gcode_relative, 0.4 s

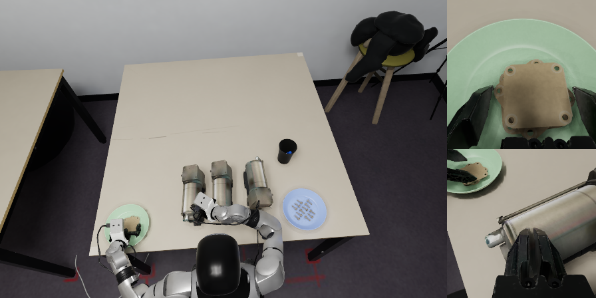R 285 106 142, 44 73 -52, 86 -51 -1, 4. L 266 390 29, 78 -2 -62, -2 -100 1, 82. Camera -86 -8 1174, 52 -2 -85, -7 -100 -2

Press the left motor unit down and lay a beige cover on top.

T1 G91 G1 X0.0 Y-0.2 Z-0.9 A0.0 B0.0 C0.0 S3.4
T2 G91 G1 X0.2 Y-0.3 Z-3.0
